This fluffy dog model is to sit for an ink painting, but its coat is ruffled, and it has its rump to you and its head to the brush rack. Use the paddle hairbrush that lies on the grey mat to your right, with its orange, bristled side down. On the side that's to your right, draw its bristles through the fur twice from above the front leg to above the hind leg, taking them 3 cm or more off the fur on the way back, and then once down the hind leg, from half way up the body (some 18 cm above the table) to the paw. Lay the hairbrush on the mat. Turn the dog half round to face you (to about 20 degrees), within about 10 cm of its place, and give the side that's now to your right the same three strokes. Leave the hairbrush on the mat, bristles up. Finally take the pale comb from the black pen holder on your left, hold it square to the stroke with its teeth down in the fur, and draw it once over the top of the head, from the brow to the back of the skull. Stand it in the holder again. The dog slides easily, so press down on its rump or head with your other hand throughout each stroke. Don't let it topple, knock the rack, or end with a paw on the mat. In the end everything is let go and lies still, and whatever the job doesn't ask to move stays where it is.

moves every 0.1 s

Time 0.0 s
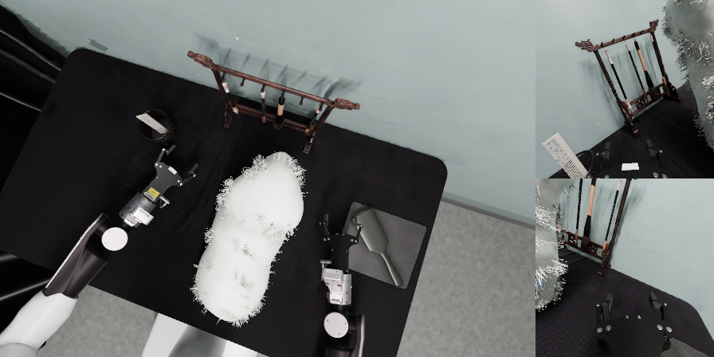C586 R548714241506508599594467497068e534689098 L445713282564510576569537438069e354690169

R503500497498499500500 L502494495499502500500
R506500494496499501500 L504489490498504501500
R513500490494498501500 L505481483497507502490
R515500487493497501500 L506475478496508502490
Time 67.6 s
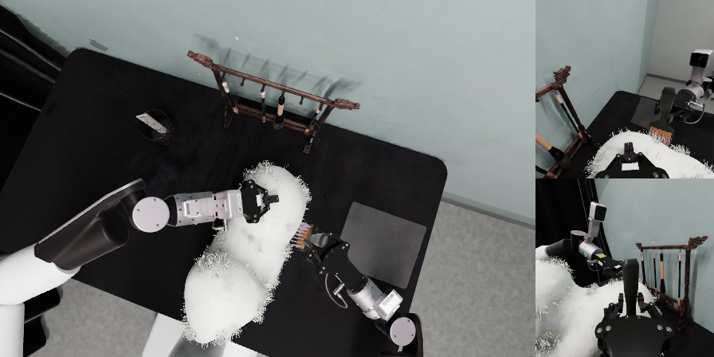C586 R523671234434486574572513568026e559656110 L505672252587548509510501401000e375650210

R514496534497499501490 L497509501
R513495534497497501490e488509536 L497509501
R513495534496496501490e485507542 L497509501
R513495535496498503490 L497509501
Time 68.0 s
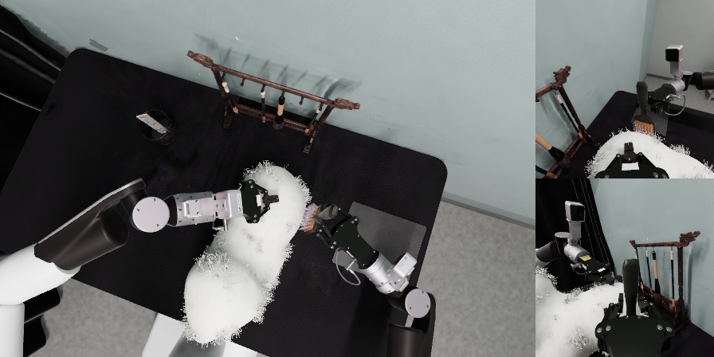C586 R529671247431490571569519570026e555658124 L505672252587548509510501401000e375650210

R513495535496499503490 L497509501
R517497527496502502490 L497509501
R521497520497505502490 L497509501
R527498500500506501490 L497509501
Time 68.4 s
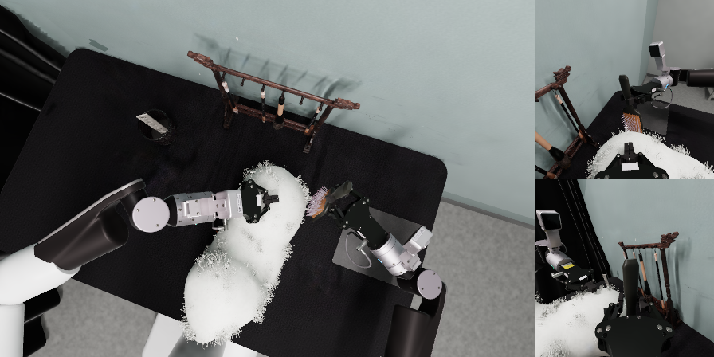C586 R535671256433491574571524567026e550658135 L505672252587548509510501401000e375650210

R530499485502505501490 L497509501
R523500486501504500490 L497509501
R511501479503502500490 L497509501
R503498469507500501490 L497509501
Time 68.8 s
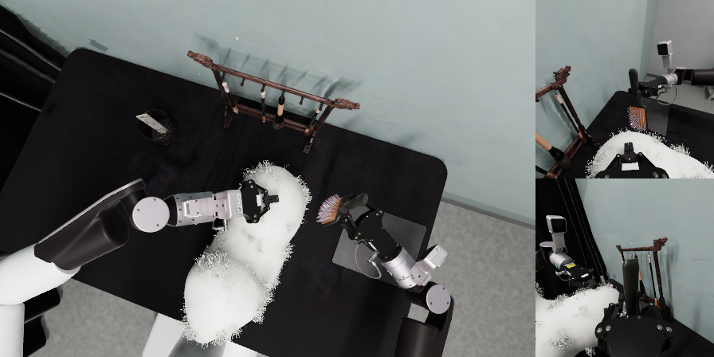C586 R542670249436487576573521565026e554658127 L505672252587548509510501401000e375650210

R506501464507500501490 L497509501
R500502464506500500490 L497509501
R496500464506500500490 L497509501
R494501462506500500490 L497509501
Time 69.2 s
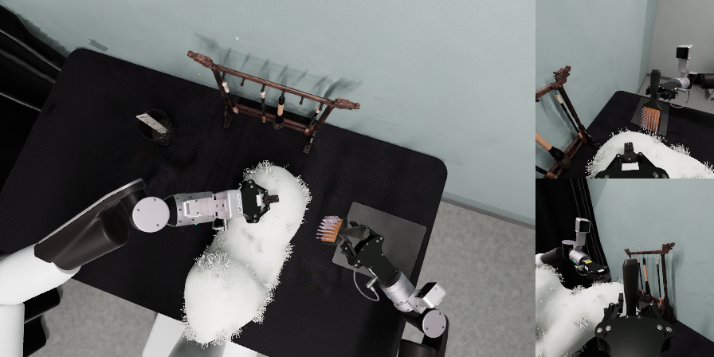C586 R541670235436480574573514567026e557659114 L505672252587548509510501401000e375650210

R497502474503500500490 L497509501
R495502475501500500490 L497509501
R491499470502501500490 L497509501
R489501464502501500490 L497509501
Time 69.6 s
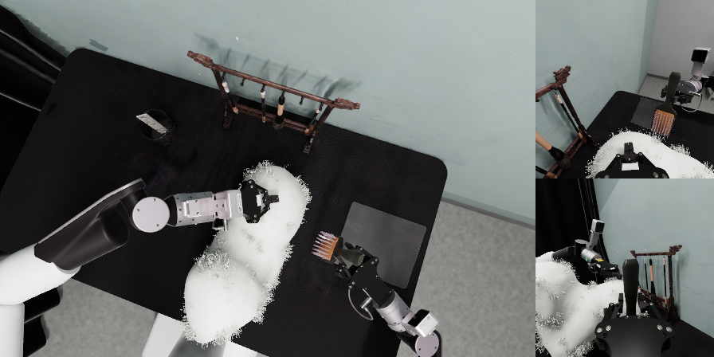C586 R538670223436477574573511567026e559657103 L505672252587548509510501401000e375650210

R492502475 L497509501
R492502475501501500490 L497509501
R490499470 L497509501
R488502464501501500490 L497509501
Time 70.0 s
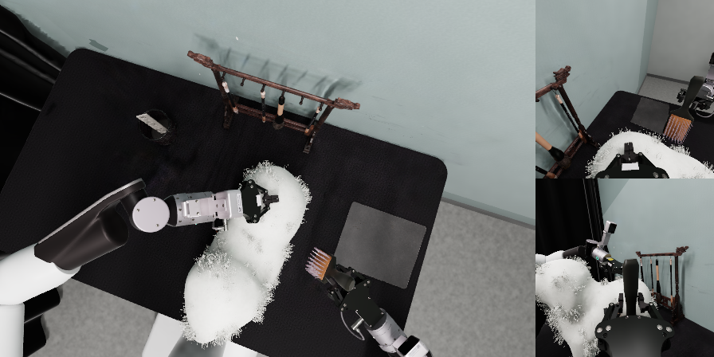C586 R533670212437475574574509566026e560652093 L505672252587548509510501401000e375650210

R492502476e500491479 L497509501
R488504477499502501490e500489480 L497509501
R484502473500504501490 L497509501
R480503467500503501490 L497509501
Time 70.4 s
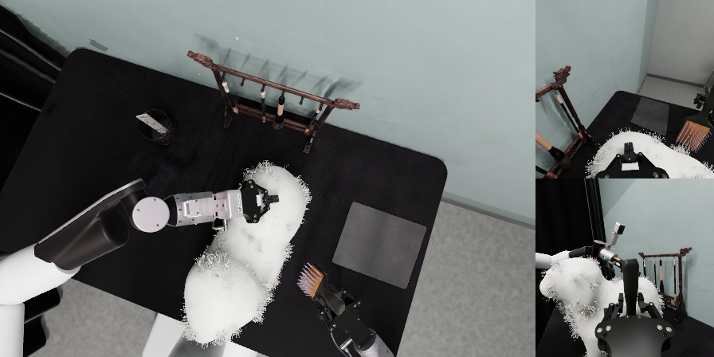C586 R528670202441473576577509563026e561646085 L505672252587548509510501401000e375650210

R486504478 L497509501
R483504481498503501490 L497509501
R478502478499505501490 L497509501
R473503474499503501490 L497509501
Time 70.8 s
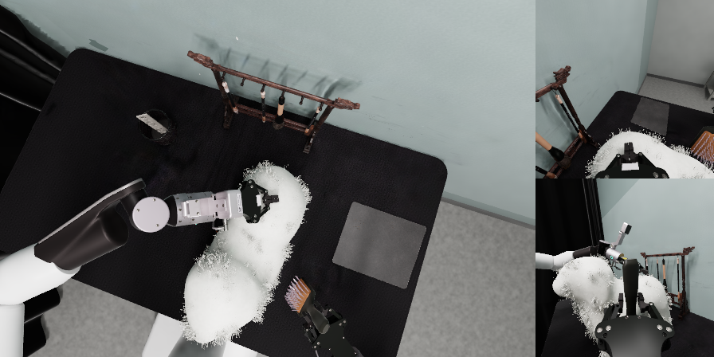C586 R520671193445473579580510559026e561640080 L505672252587548509510501401000e375650210

R471503487499502501490 L497509501
R468501498 L497509501
R474498506 L497509501
R483498510 L497509501
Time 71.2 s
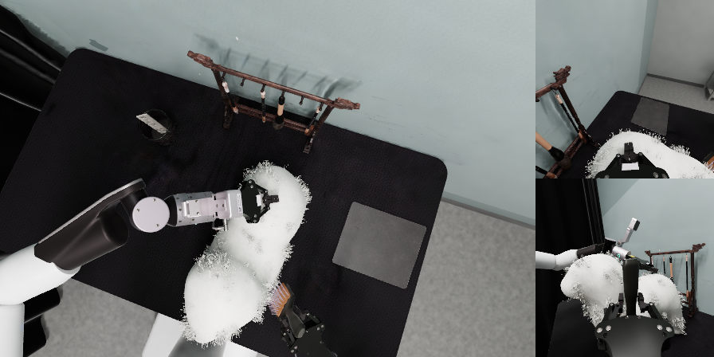C586 R509671193446474580581511558026e560640080 L505672252587548509510501401000e375650210

R497497518500497500490 L497509501
R505495525501495499490 L497509501
R513494531502495499490 L497509501
R514493533502496499490 L497509501
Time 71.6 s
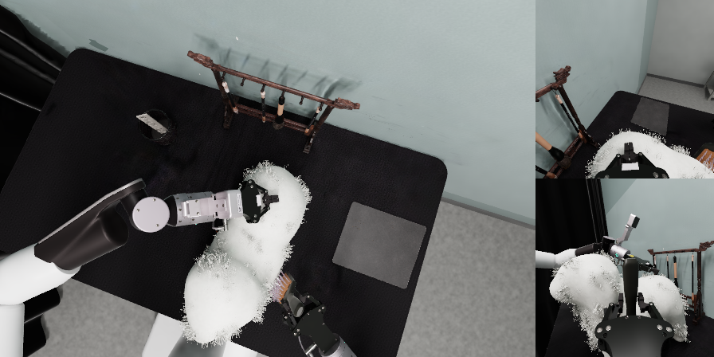C586 R511671203440475576577511563026e560648085 L505672252587548509510501401000e375650210

R514494535501497499490 L497509501
R513494535501497499490 L497509501
R512493535501498500490 L497509501
R512494535501498500490 L497509501
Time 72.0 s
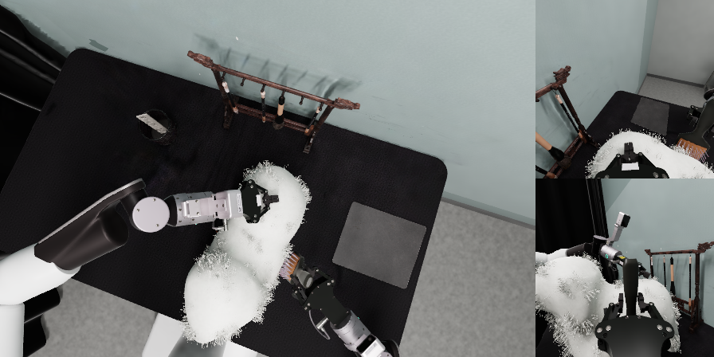C586 R516671216437476573574510567026e559656094 L505672252587548509510501401000e375650210

R512495534500498500490e493522526 L497509501
R513495535e493519527 L497509501
R515495534499500501490 L497509501
R515496533 L497509501
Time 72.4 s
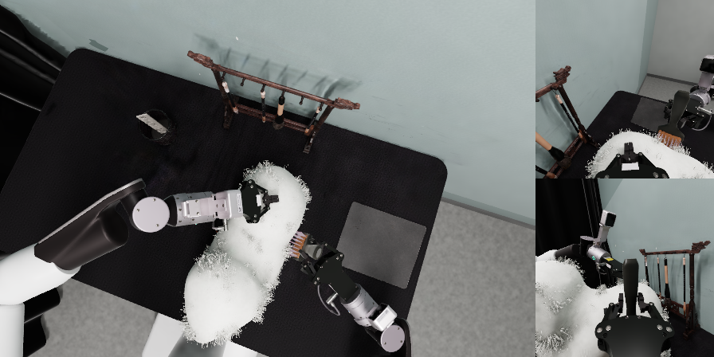C586 R521670229435477573572512568026e557663104 L505672252587548509510501401000e375650210

R516496533498500500490 L497509501
R514497534 L497509501
R513496534497499501490 L497509501
R513497534496497501490 L497509501
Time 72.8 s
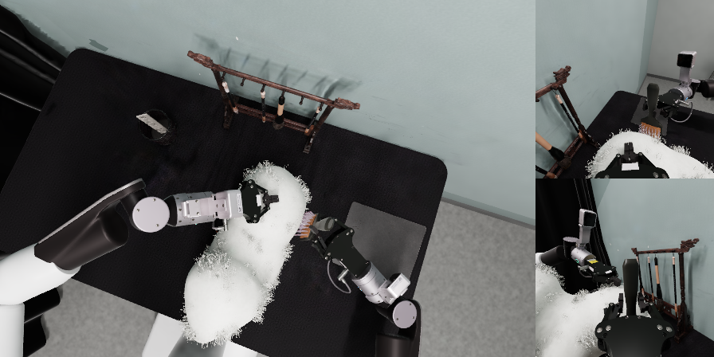C586 R526671242434480573571516569026e554664117 L505672252587548509510501401000e375650210

R513496534496496501490 L497509501
R513496535495497502490 L497509501
R514496532496500503490 L497509501
R516497529496503502490 L497509501
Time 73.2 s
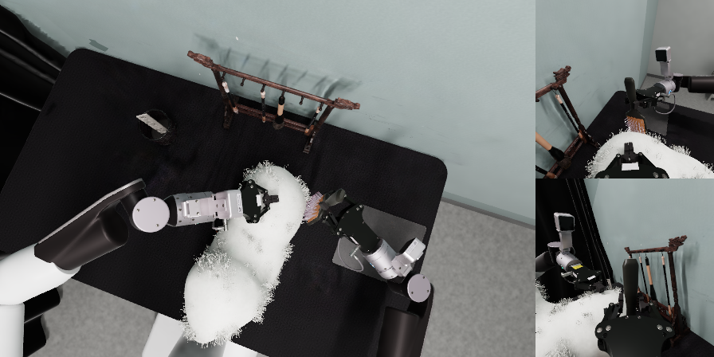C586 R532671254433483572569523569026e549663132 L505672252587548509510501401000e375650210

R524498513497505501490 L497509501
R531497499499506501490 L497509501
R524499495500504501490 L497509501
R515496489500501499490 L497509501
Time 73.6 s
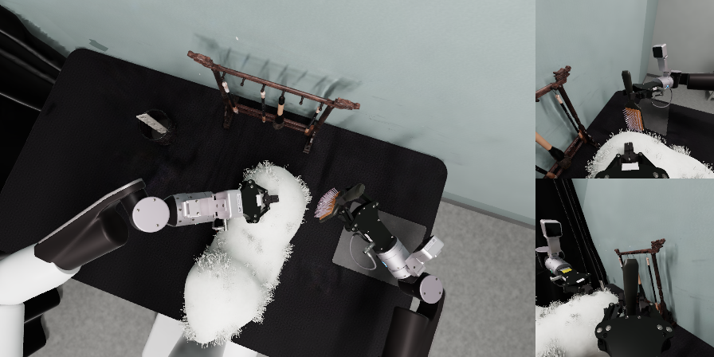C586 R540670255437484576572524565026e549661133 L505672252587548509510501401000e375650210

R510491484501500498490 L497509501
R512490482502500498490 L497509501
R509493485 L497509501
R506495491 L497509501
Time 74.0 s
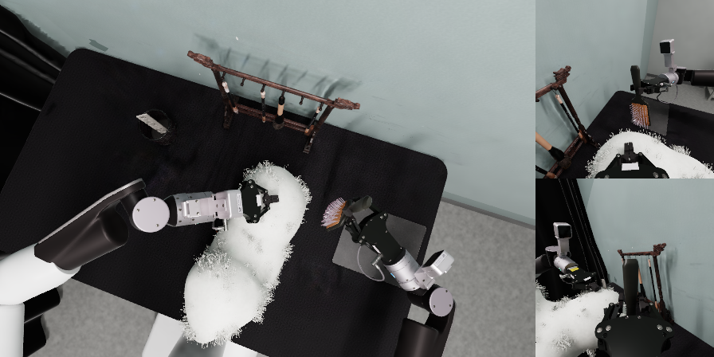C586 R543667249436484575572521566026e552660128 L505672252587548509510501401000e375650210

R505495492501500499490 L497509501
R503494493 L497509501
R502494493501499499490 L497509501
R502494493 L497509501
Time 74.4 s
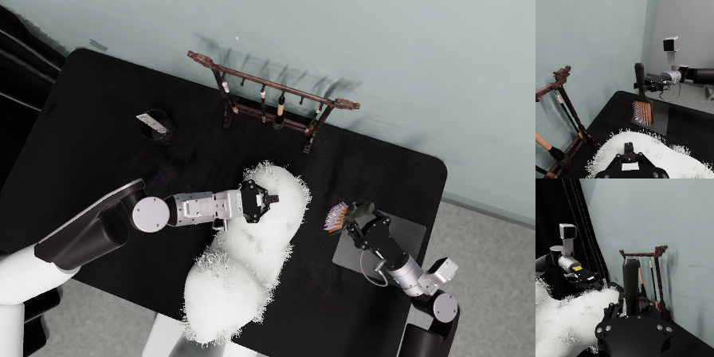C586 R544666246435484575572520567026e554660125 L505672252587548509510501401000e375650210

R502495493501499499490 L497509501
R502495493 L497509501
R502496495 L497509501
R502497498 L497509501
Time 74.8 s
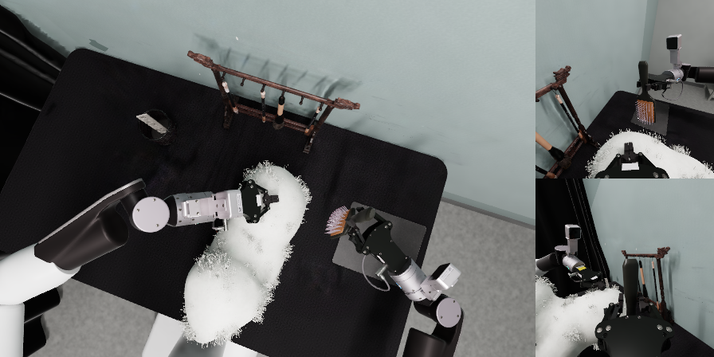C586 R544665244434484574572518567026e555659123 L505672252587548509510501401000e375650210

R502498499 L497509501
R502498500 L497509501
R502499500 L497509501
L497509501
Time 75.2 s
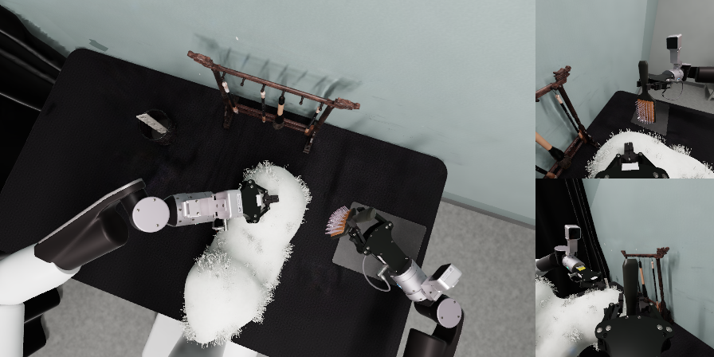C586 R544664244435484574572519567026e555659123 L505672252587548509510501401000e375650210

L497509501
L497509501
L497509501
L497509501
L497509501
L497509501
L497509501
L497509501
R493499503 L497509501
R487499506500499500490 L497509501
R475499509500497500490 L497509501
R467500513500497499490 L497509501
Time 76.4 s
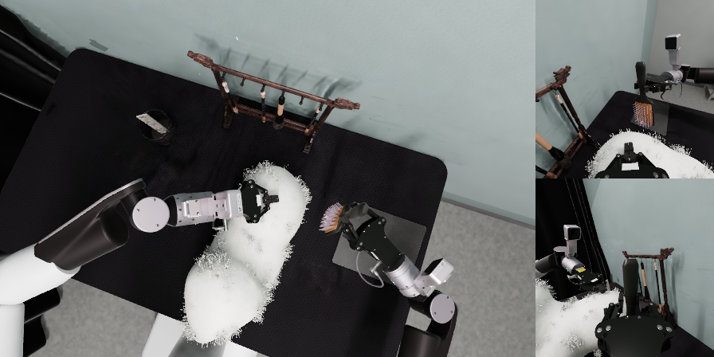C586 R538664247434484573571519568026e554660124 L505672252587548509510501401000e375650210

R473499509 L497509501
R478500507 L497509501
R480501508500499500490 L497509501
R487509506501498504490 L497509501
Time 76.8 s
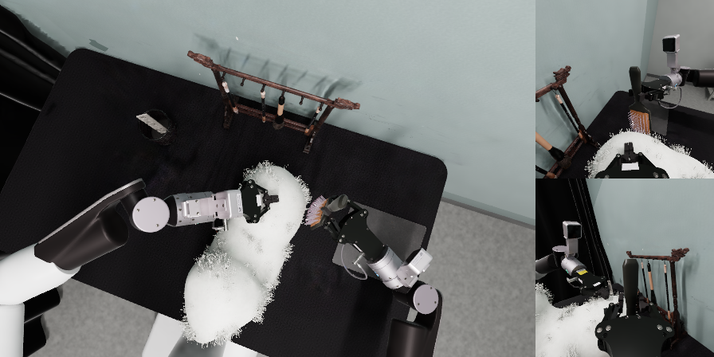C586 R530663250432483572569518570026e552661127 L505672252587548509510501401000e375650210

R498516504502499506490 L497509501
R509526503502504509490 L497509501
R512530501503506511490 L497509501
R511536500503509510490 L497509501
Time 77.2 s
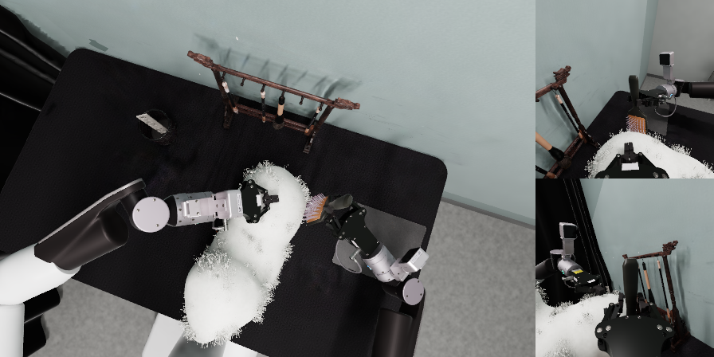C586 R534672251440471575571524566026e547668130 L505672252587548509510501401000e375650210

R509537501503512509490 L496509501
R503537499504513506490 L497509501
R499538499505513503490 L497509501
R495536499506512500490 L497509501
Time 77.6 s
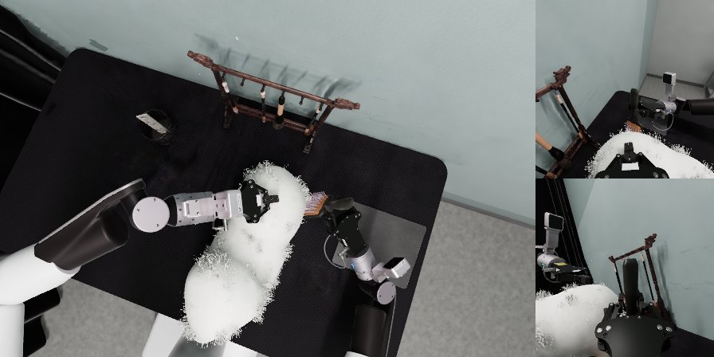C586 R537686251457462582581523554026e540676130 L505672252587548509510501401000e375650210

R493535501506512497490 L497509501
R493530501504512496490 L497509501
R493525500503511496490 L497509501
R502515495501508497490 L497509501
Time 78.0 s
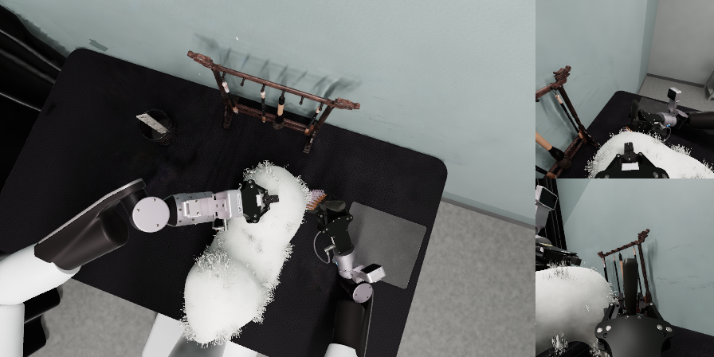C586 R536696251469459586590516540026e534682131 L505672252587548509510501401000e375650210

R511509492500506499490 L497509501
R524504486499506501490 L496509501
R531503484498507504490 L496509501
R522502488499505503490 L497509501
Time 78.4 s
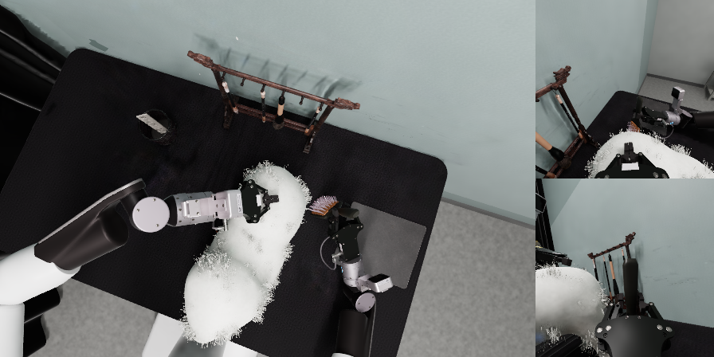C586 R546697246478459589593518532026e536683124 L505672252587548509510501401000e375650210

R518501488498505507490 L496503501
R521499486496507513490 L496497501
R526501482495509515490 L494487502
R524501482495508516490e505504466 L492479503
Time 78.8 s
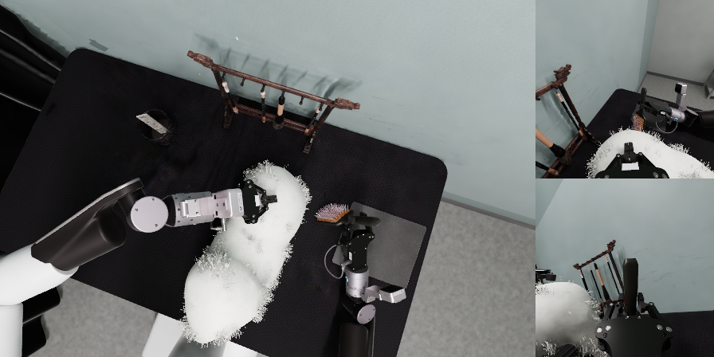C586 R556697241495461592591537520026e540683114 L503670252586550509511500401000e375649211

R523500483496508516490e503503468 L489476506
R525499482496509516490 L486478507
R524500483495508516490 L488486507
R523499483495508516490 L492491505
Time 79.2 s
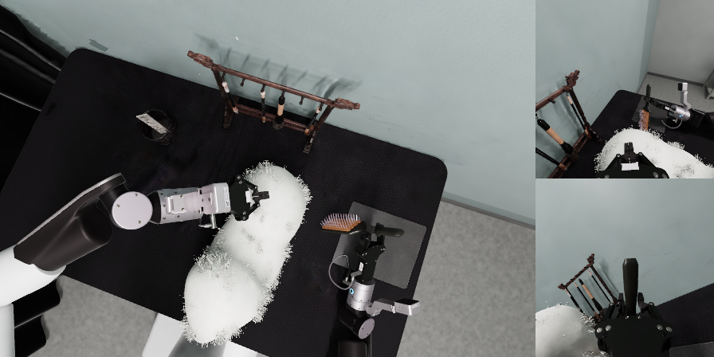C586 R567697235516469594581559506026e542683103 L499665254586550509511500401000e372646211

R523501483496508516490 L496495502
R522503484496508516490 L497495502
R521510485495509516490 L499495501
R520513486495508516490 L499496501
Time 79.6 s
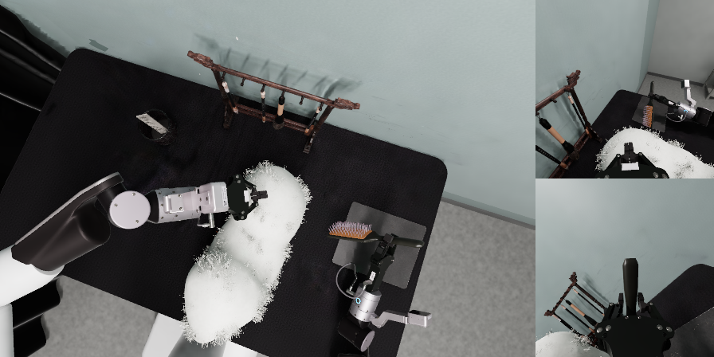C586 R577699228535481592564576492026e543681095 L499665254586550509511500401000e372646211

R519517487495508516490 L499496501
R520517488496509516490e495503490 L499496501
R519518488496509516490e495504492 L499497501
R520518488496508516490 L499498500
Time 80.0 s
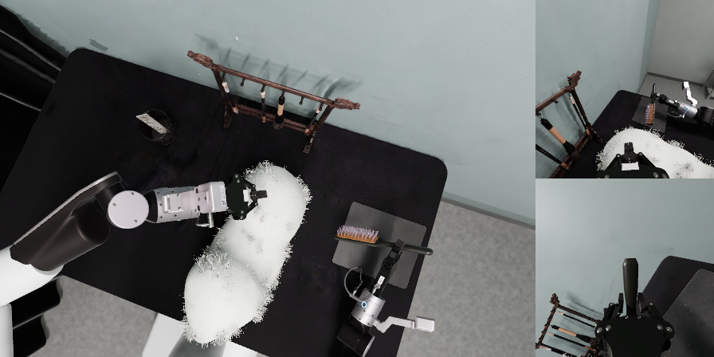C586 R586707223549497587542588479026e542681092 L498664254586550510511500401000e371646211

R520517488495508516490
R521516487495509516490
R517517489496509516490
R515519491496508516490
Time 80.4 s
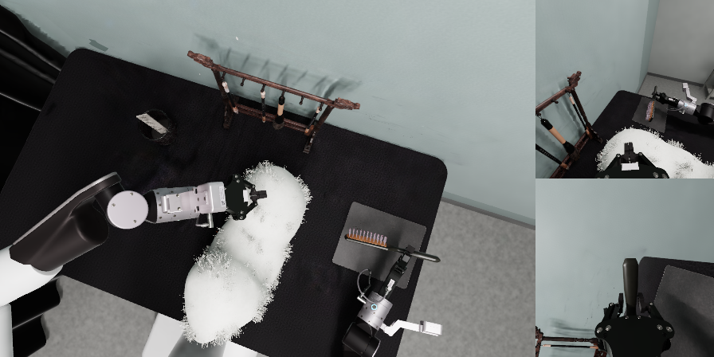C586 R594715218558516580517594469026e542681090 L498664254586550510511500401000e371646211

R508523495496508516490
R504525498496509516490
R500515501498505509490
R500512502499504507490
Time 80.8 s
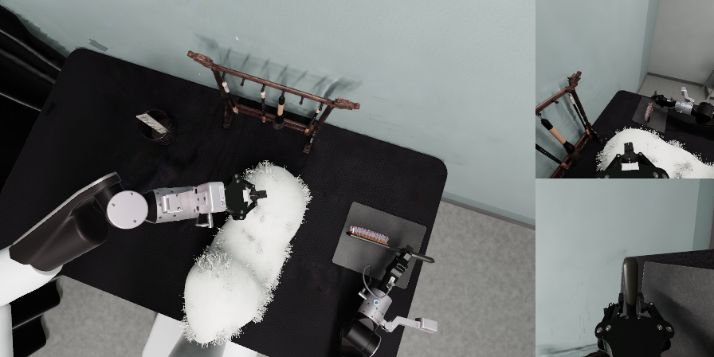C586 R596724217561531573496593464026e540683093 L498664254586550510511500401000e371646211

R501516500498505508490
R499515501498504508490
R500511501499502504490e490509506
R500509501e490509504
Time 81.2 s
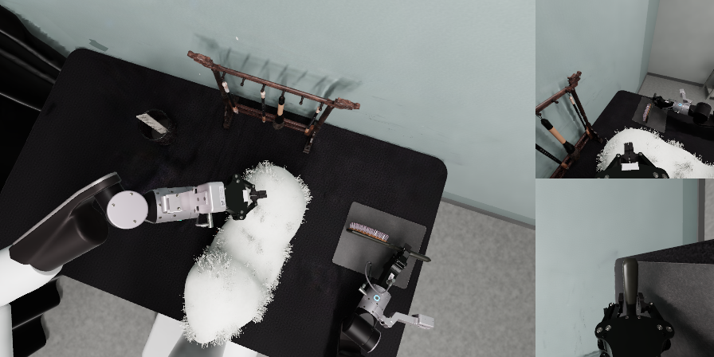C586 R596729217562537569487592463026e538685095 L498664254586549510511500401000e371646211

R499511500500501502490
R499506500
R499504500
R500505501
